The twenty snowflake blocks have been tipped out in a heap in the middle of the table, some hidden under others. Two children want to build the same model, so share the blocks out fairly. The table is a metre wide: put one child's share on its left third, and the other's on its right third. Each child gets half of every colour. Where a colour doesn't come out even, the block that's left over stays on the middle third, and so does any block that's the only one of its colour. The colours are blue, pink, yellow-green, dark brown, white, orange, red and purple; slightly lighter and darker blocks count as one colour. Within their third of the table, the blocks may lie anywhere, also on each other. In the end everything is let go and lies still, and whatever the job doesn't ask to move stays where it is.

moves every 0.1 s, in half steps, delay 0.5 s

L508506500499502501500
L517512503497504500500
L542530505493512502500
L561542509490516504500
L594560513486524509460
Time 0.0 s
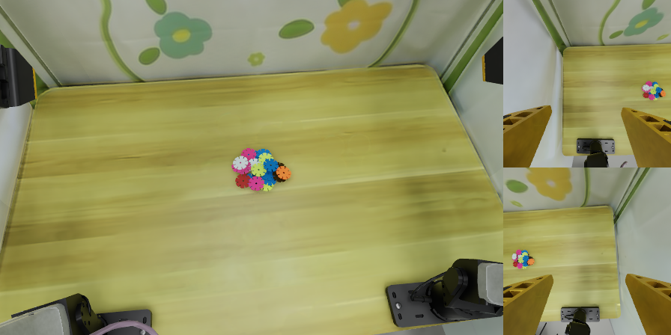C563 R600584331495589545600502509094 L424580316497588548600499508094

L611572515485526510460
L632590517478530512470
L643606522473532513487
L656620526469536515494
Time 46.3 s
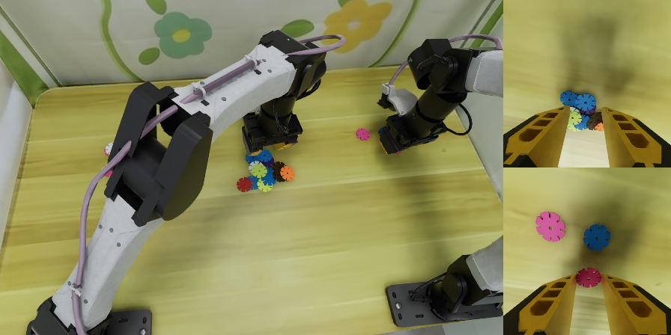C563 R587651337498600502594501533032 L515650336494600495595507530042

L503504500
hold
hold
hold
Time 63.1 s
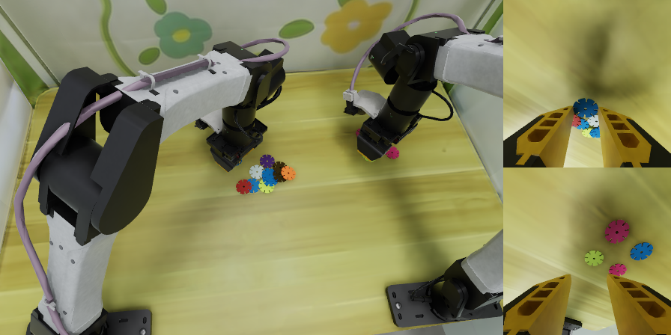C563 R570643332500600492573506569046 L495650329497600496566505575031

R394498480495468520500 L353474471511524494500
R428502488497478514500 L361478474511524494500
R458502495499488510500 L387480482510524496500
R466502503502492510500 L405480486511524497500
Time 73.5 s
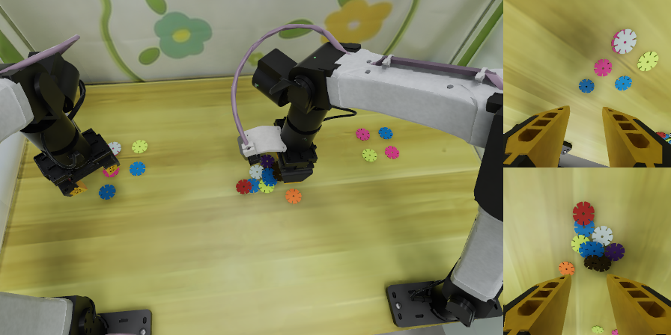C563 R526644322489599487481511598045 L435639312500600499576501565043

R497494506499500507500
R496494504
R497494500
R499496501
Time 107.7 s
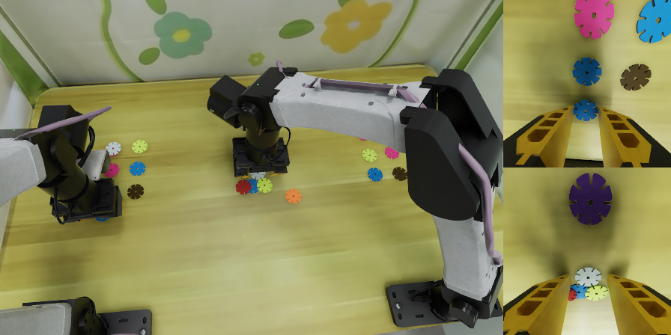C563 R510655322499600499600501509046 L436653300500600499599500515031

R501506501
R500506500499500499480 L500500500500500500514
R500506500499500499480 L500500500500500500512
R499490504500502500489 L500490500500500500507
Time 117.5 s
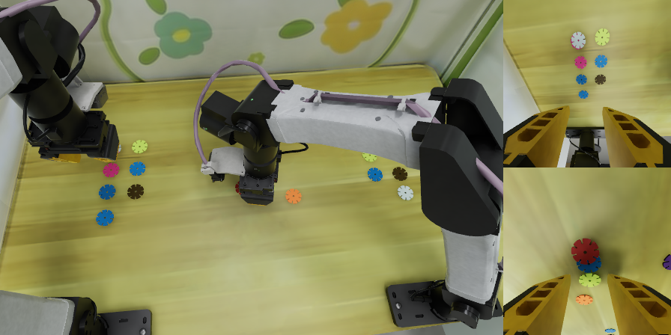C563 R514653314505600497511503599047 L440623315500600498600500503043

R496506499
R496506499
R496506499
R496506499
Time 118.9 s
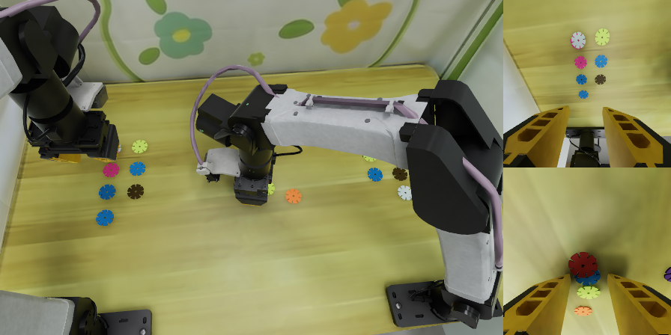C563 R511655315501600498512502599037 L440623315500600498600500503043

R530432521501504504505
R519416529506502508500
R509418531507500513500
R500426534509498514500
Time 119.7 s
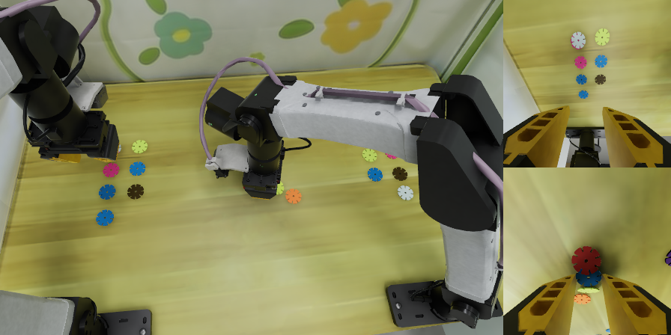C563 R517652316505600495515505599032 L440623315500600498600500503043

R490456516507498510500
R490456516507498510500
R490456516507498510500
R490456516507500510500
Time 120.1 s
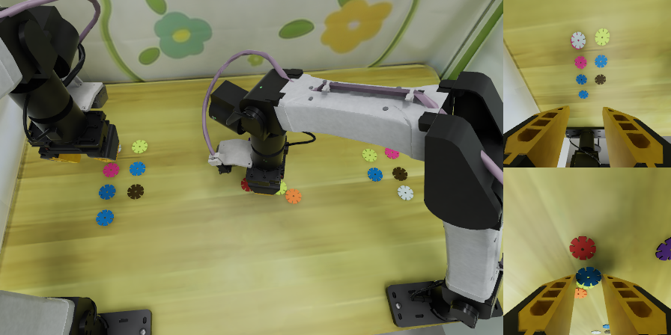C563 R517651317505600495514505599032 L440623315500600498600500503043

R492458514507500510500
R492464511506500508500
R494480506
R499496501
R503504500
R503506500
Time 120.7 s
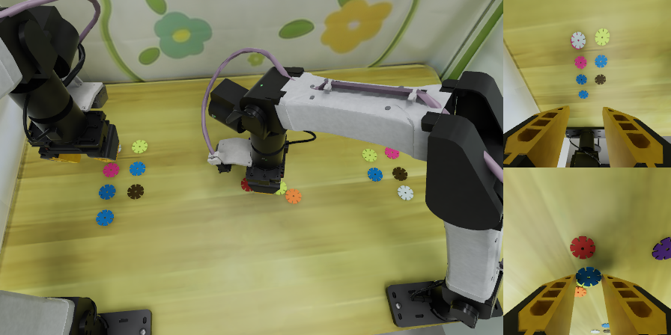C563 R517648318503600496513503599032 L440623315500600498600500503043

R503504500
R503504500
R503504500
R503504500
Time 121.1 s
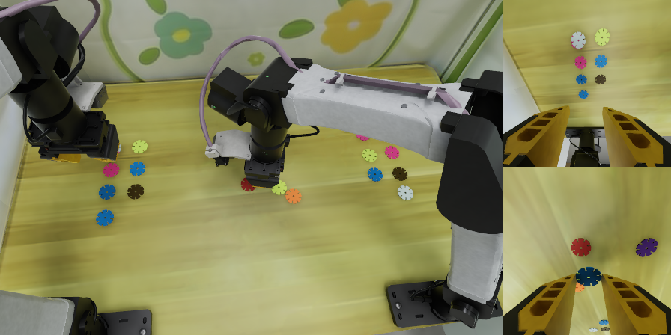C563 R516645319500600498512502599032 L440623315500600498600500503043

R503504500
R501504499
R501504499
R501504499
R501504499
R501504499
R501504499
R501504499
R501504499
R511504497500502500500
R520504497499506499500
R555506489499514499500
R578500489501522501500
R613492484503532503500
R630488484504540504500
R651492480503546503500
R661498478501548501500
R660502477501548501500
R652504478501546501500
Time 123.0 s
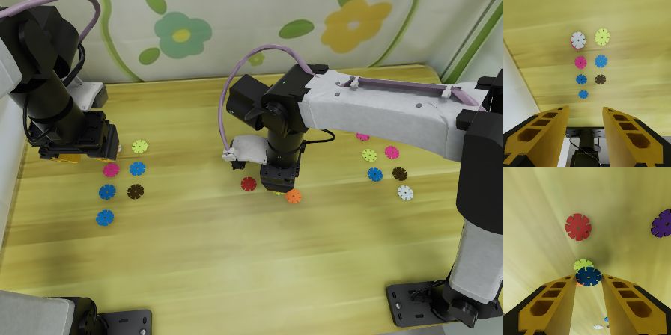C563 R528647316502600496521503598032 L440623315500600498600500503043

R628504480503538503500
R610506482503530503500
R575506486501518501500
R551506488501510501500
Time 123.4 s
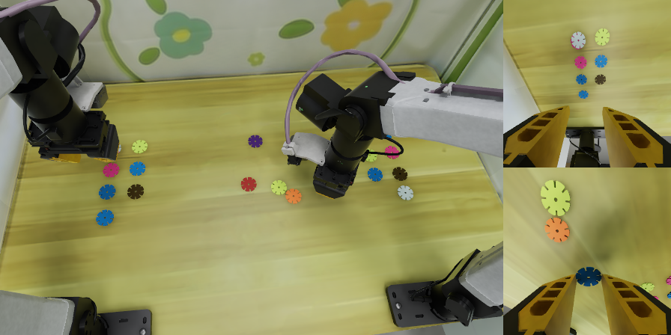C563 R555646313501600496546503589032 L440623315500600498600500503043

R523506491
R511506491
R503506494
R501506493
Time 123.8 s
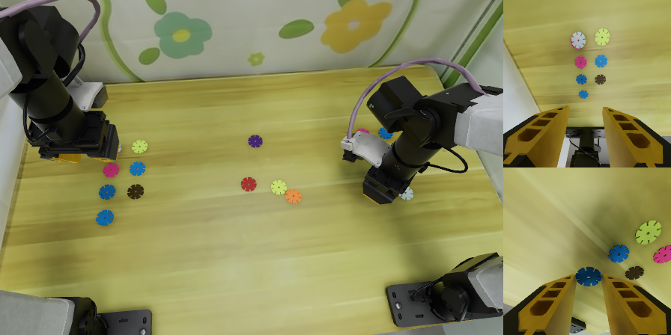C563 R575646310500600497565502576032 L440623315500600498600500503043

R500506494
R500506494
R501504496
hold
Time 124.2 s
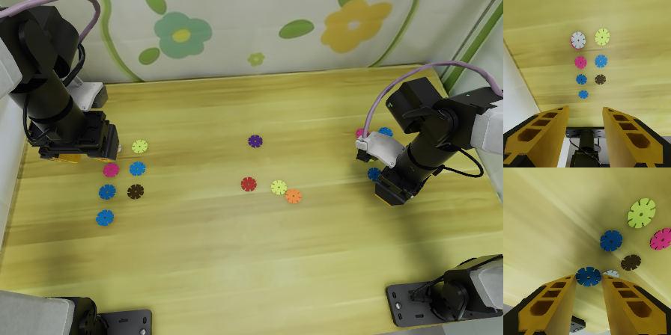C563 R578646310499600497567502574032 L440623315500600498600500503043

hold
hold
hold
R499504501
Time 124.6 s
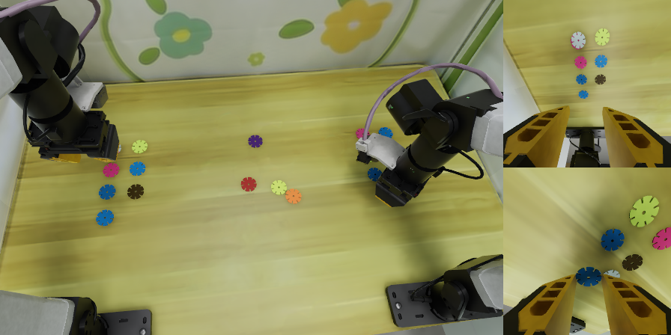C563 R578647309499600497566502575032 L440623315500600498600500503043

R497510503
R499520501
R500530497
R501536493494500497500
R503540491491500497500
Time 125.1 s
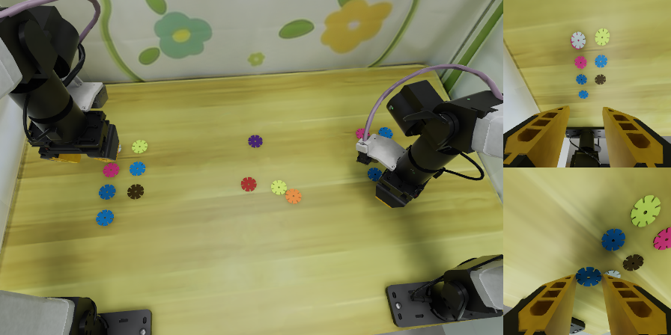C563 R578647309499600498566502575032 L440623315500600498600500503043

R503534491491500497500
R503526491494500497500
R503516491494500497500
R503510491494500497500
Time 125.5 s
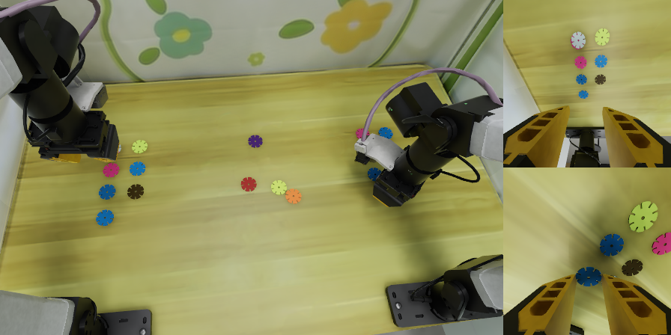C563 R577650311498600501566501575032 L440623315500600498600500503043

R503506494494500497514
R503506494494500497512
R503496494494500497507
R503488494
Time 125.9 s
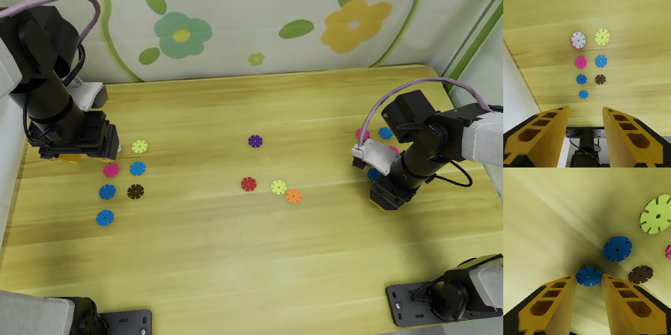C563 R578653310498600500566501575032 L440623315500600498600500503043

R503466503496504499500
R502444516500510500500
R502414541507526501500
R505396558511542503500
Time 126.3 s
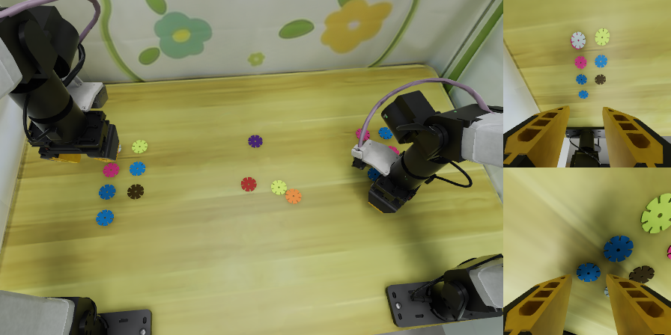C563 R578653310498600500566502575044 L440623315500600498600500503043

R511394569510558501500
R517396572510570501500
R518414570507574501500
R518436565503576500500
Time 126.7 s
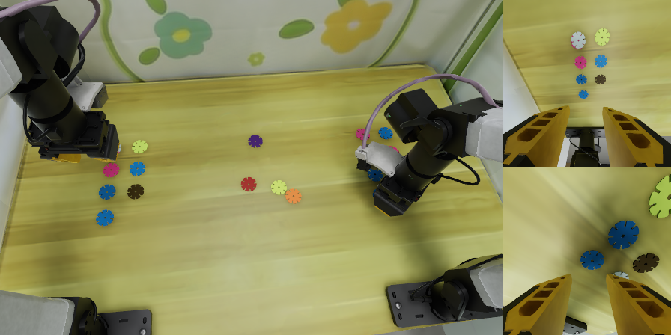C563 R579647308500600494569505573044 L440623315500600498600500503043

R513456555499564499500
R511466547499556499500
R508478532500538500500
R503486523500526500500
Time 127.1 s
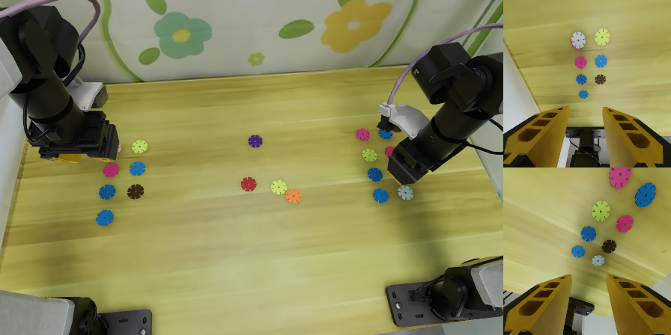C563 R582630317498600499587502549044 L440623315500600498600500503043

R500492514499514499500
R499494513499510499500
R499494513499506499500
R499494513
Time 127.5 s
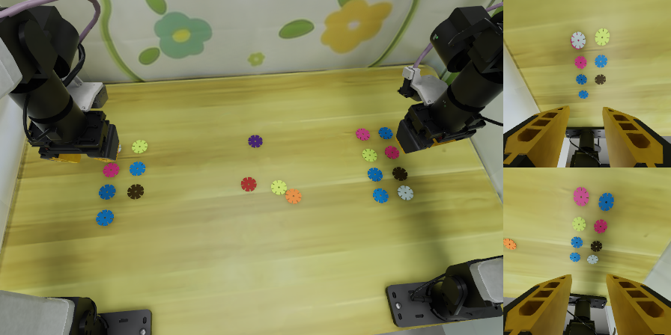C563 R583624324498600499597502523044 L440623315500600498600500503043

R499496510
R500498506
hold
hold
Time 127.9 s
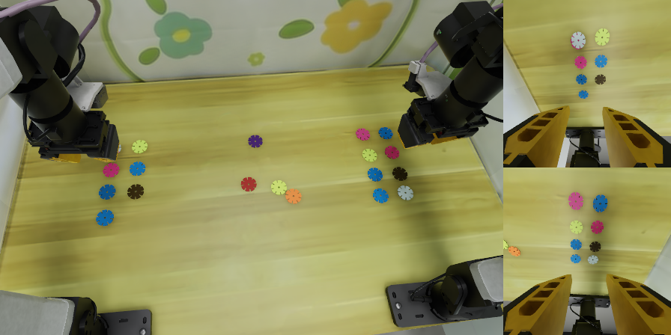C563 R583624325498600499598502518044 L440623315500600498600500503043

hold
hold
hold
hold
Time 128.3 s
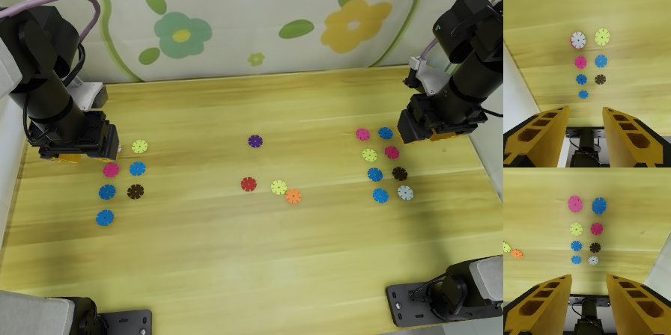C563 R583623326498600499599502516044 L440623315500600498600500503043

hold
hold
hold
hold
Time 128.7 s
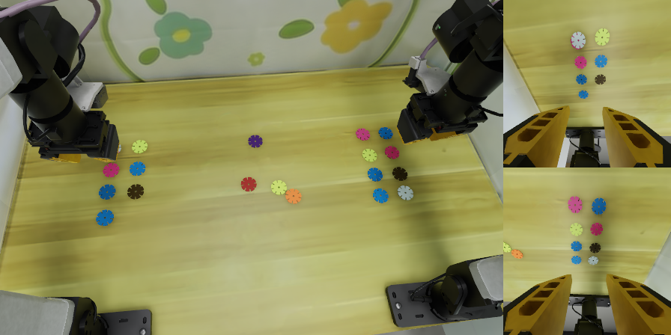C563 R583623326498600499599502516044 L440623315500600498600500503043

hold
hold
hold
hold
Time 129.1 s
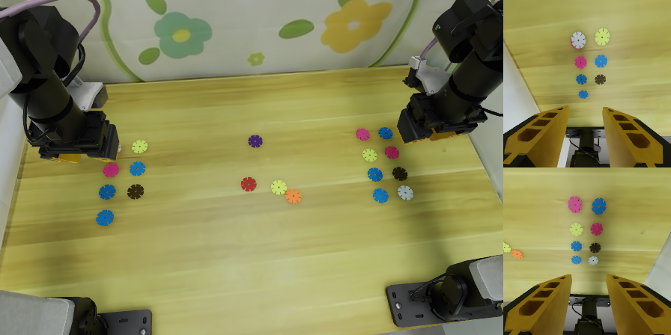C563 R583623326498600499599502516044 L440623315500600498600500503043

done
